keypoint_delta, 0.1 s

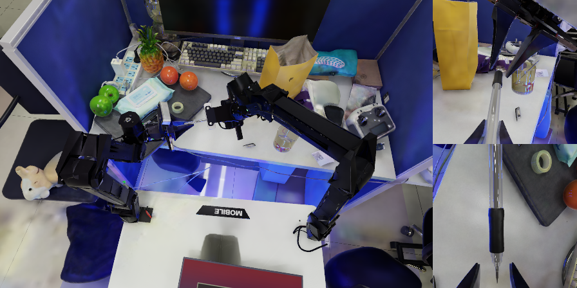R 33 708 485, -43 83 35, -22 -48 85, 22. L -80 716 461, 97 0 24, 24 -1 -97, 8. Camera 894, 1 88 47, 100 -1 0

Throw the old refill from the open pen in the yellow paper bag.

R500499501497497504500501496 L500500500498500508502500492
